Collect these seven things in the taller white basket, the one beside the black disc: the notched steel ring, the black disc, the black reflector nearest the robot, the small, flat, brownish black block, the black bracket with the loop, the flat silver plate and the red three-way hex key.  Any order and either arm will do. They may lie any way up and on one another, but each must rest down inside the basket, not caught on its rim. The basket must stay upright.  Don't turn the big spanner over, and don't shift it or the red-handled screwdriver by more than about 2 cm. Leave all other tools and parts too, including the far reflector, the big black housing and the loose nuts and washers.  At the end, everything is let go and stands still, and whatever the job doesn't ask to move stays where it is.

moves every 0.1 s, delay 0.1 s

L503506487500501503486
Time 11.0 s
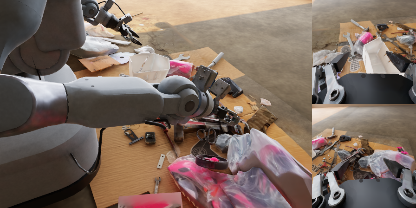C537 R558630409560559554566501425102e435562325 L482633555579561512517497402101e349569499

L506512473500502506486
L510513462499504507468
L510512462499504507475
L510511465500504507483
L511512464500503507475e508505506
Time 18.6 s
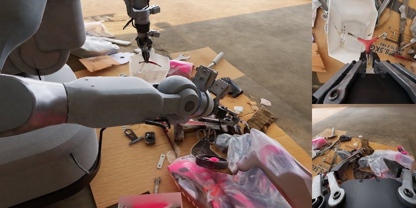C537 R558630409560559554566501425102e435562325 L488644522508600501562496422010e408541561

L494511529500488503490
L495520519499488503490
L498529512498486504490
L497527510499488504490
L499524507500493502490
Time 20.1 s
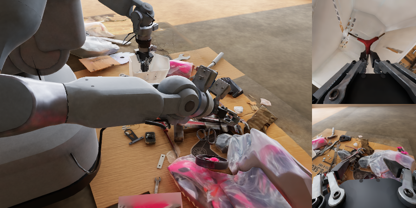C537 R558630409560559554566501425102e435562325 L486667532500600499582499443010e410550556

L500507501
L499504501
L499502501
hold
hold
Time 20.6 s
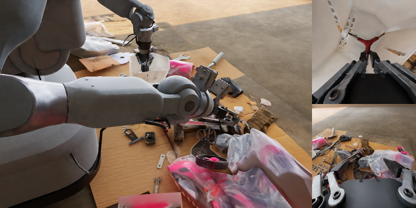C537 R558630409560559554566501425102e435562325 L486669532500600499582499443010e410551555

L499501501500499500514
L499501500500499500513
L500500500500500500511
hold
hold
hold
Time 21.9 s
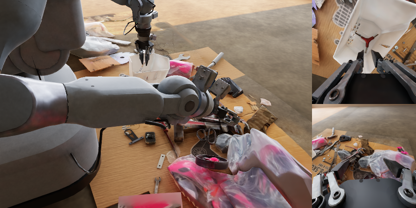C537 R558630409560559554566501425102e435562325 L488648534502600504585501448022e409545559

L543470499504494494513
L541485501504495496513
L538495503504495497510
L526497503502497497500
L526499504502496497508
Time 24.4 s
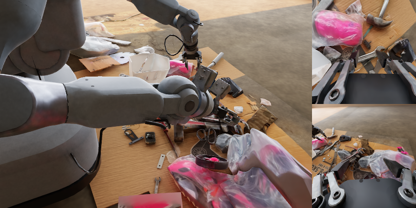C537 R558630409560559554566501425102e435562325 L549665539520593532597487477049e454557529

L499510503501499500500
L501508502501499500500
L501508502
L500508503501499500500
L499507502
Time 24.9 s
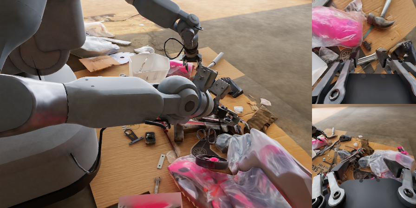C537 R558630409560559554566501425102e435562325 L550668541520592534597487479049e455558526

L499504500
L499502500
hold
hold
hold
L503508499500499497486
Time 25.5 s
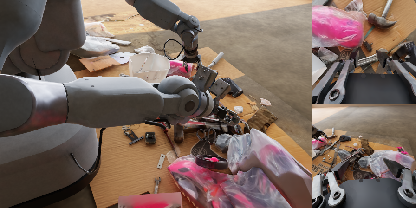C537 R558630409560559554566501425102e435562325 L550669541520592534597487479049e456558524

L505515500500498494486
L503521501499497495489
L503521505499498496500
L504518506
L501517508
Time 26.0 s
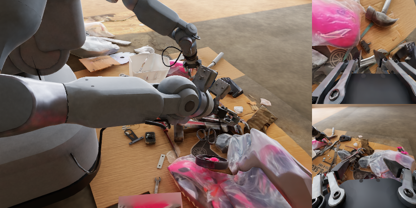C537 R558630409560559554566501425102e435562325 L553677541527590534596479481036e457561519

L500511506
L499505506
L500502505500498500464
L501502501500499500464
L501501500500500500474
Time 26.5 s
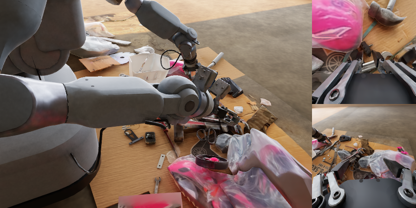C537 R558630409560559554566501425102e435562325 L553681543526590534596479482023e459561515

L501500500500500500477
L498488497500500499477
L496477495500500499477
L498470492
L501469486
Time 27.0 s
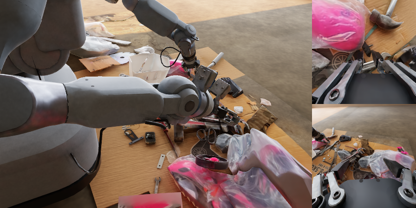C537 R558630409560559554566501425102e435562325 L551676543525590535596480483023e456561520

L502480490
L503491496
L501498499
hold
hold
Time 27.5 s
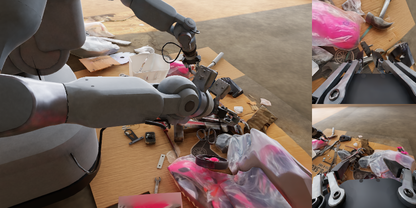C537 R558630409560559554566501425102e435562325 L551670540527590534596479481023e450559529

L495487497500503502490
L489474493500506503490
L481462492500511502490
L473458491500514502490
L463461495501515503490
L460463496501515503490
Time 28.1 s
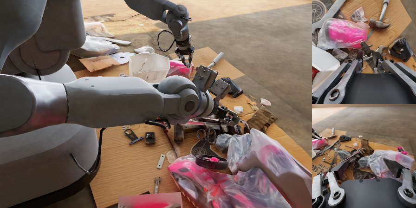C537 R558630409560559554566501425102e435562325 L540656540526591532594485468023e441555541

L462472497500513503490e460489528
L467478498500511502490e464492520
L469483496499509502490
L481489497500506501490
L481491498500506501490
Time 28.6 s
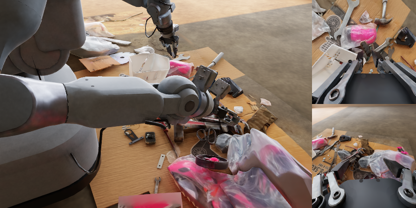C537 R558630409560559554566501425102e435562325 L522644541527592528586490451023e423548554

L472492497500508502490
L462492501500508503490
L478495497500506502490
L478499496500506502490
L471501497500508502490
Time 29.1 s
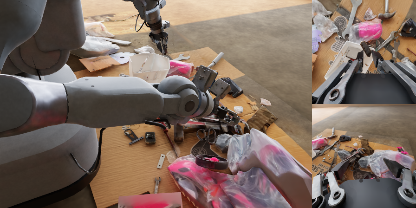C537 R558630409560559554566501425102e435562325 L510641541527593526581493441023e412543560

L461503501500509503490
L468515499500509503490
L475526499501509503490e482503499
L477531500500509503490e486507497
L485534503500508503490
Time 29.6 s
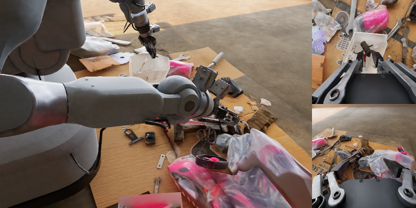C537 R558630409560559554566501425102e435562325 L494649540527594522569497428023e403540561

L495536507501507503490
L498534503500506503490
L498531504500503502490
L500527505
L501525503
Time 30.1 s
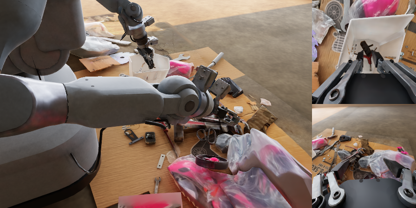C537 R558630409560559554566501425102e435562325 L494664543526594520563499422023e404545559

L500517502
L500513502e501510494
L501512502e501510494
L501512501
L502509502
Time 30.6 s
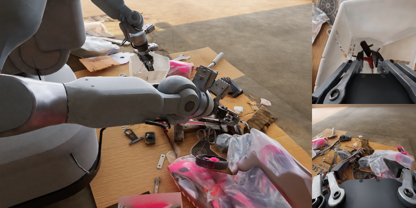C537 R558630409560559554566501425102e435562325 L494670543526595520563500422023e406549557

L502507501
L502507500
L501508500
L501508500
L499505501
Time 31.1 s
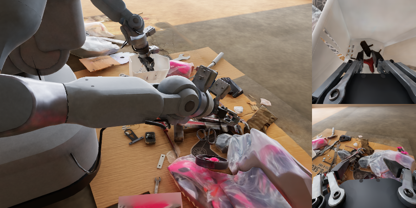C537 R558630409560559554566501425102e435562325 L494674544526595520563499422023e407550555

hold
hold
hold
L500500500500500500514
L500500500500500500513
L500500500500500500512
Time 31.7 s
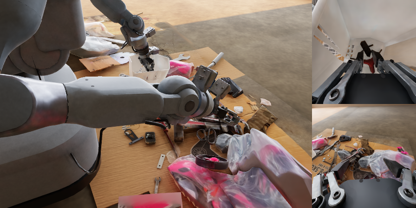C537 R558630409560559554566501425102e435562325 L494675544526595520563499422027e407551555

hold
hold
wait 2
L498485498
L496470496
L497453491500505499500
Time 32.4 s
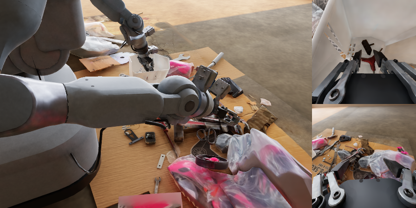C537 R558630409560559554566501425102e435562325 L492670544524595521563501423035e404548557

L498443486500510498500
L494448471499515498500
L493457458499519498500e481485507
L492475453499518499508e488496501
L492488457499514500508
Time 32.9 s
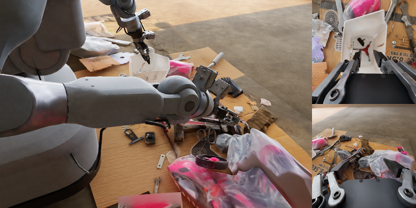C537 R558630409560559554566501425102e435562325 L488649531531594514542500409037e397539562

L493494460499513500506
L495497473499509500500
L494499472499509500506
L494499468500511499506
L492500458499513500500
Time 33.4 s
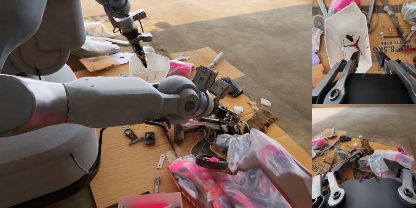C537 R558630409560559554566501425102e435562325 L486647517534594508525500403047e396540561

L493501471499509500500
L495500473499509500505
L493500468500511500505
L492500459499513500500
L494500472499508500500
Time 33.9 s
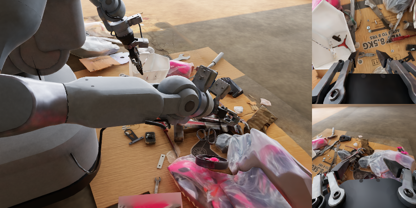C537 R558630409560559554566501425102e435562325 L483648501535594501506499400052e399543560

L494500474499508500505
L494500469500511500505e514503499
L491501459499513500500e519505498
L496499474500509500500
L495499475500509500506
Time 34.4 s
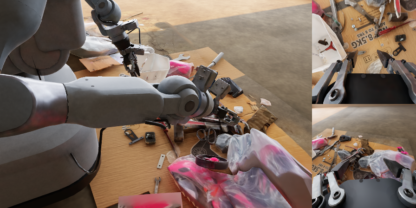C537 R558630409560559554566501425102e435562325 L480648489535594496491499400057e404545559

L495499469500511499506
L492500460499513500500
L493500474499509500500e520500498
L494500475499509500505e524498499
L495500470501511499505
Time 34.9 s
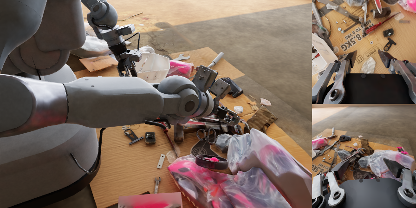C537 R558630409560559554566501425102e435562325 L477648475534593489473499404063e412548556

L493499461500513499500
L494500475500508500500
L494502476500509501506e527499495
L494503469500511500506e535499492
L494503464500514499505
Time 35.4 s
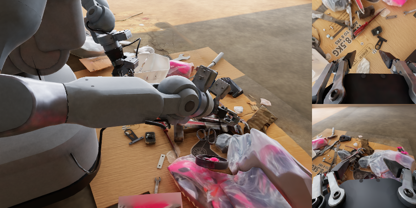C537 R558630409560559554566501425102e435562325 L475649459532593483456499410071e423550553

L495503478500509500500
L496511481500508500500
L496519478500511499500e535499485
L492524472500513500500e542498481
L498530486502514500500
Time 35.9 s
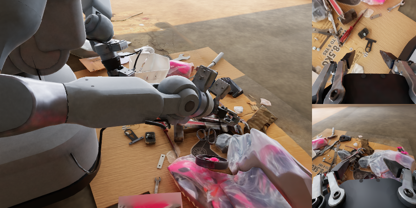C537 R558630409560559554566501425102e435562325 L472654447529593476441498419072e434552547

L502533495502512499500
L504531502502509499500
L502525500501508500500e520496490
L502515501501505500500e519493492
L504511502501504499500
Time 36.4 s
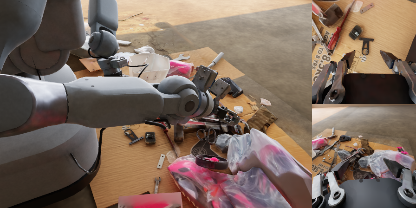C537 R558630409560559554566501425102e435562325 L472667443525593472427499432072e446552540

L503512499500504500500
L503512498500504500500
L504509499501503499500e512497492
L503507500501503500500e512496493
L503507499
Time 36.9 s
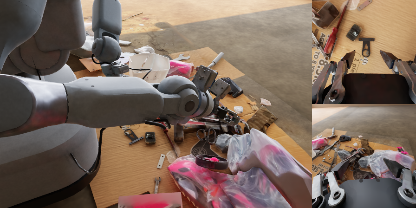C537 R558630409560559554566501425102e435562325 L473672442524593471423499436072e450551538

L504508500500502500500
L502508499500503499500
L501505500
hold
hold
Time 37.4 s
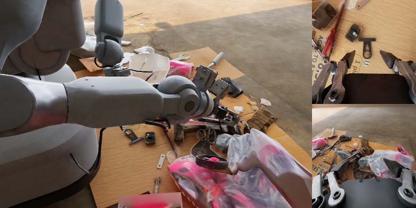C537 R558630409560559554566501425102e435562325 L474675442523593470421500438072e453551535

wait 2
L502510497
L505521494
L506525494
L506524495
L504515498
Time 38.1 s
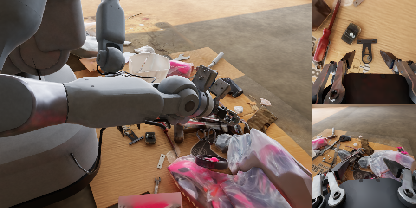C537 R558630409560559554566501425102e435562325 L476683439523593470421500439072e453555531

L502507500e493508498
L501502501500500500460e493505502
L501501500500499501460
L502500500500500500460
L503500503501500500460
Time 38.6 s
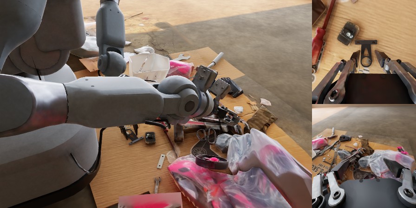C537 R558630409560559554566501425102e435562325 L476685438522593469421499439039e452557529

L503501503501499500467
L502501503501499500471
L501501502500500500471
L501501502500500500471
L499489504
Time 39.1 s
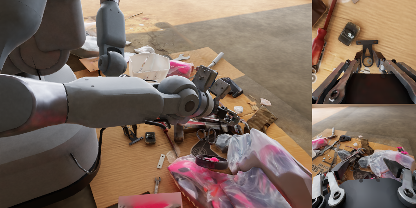C537 R558630409560559554566501425102e435562325 L476685438522593470421499439030e452557530

L497477506
L495468503
L495465498
L497477497
L499489495
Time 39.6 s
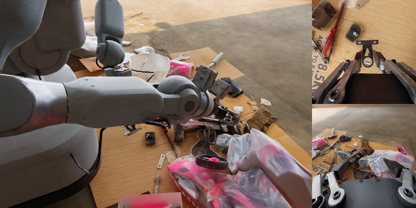C537 R558630409560559554566501425102e435562325 L475675442523593471421500438030e451552536

L499497496
L500498497
L500498497
L500498496
L500498497
L500498498
L500499498
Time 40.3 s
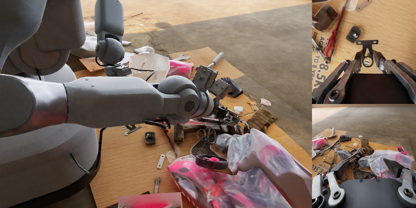C537 R558630409560559554566501425102e435562325 L475673441522593470421500439030e451551537

hold
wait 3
L497487507501502500490
L495473514502504500490
L498466530502506500490
L500466542502507501490
